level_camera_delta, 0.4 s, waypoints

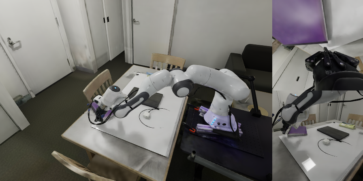R -307 845 736, -49 87 -1, 32 17 -93, 0. Camera 884, 0 61 80, 100 1 0

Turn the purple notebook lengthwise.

R492506505501496503499
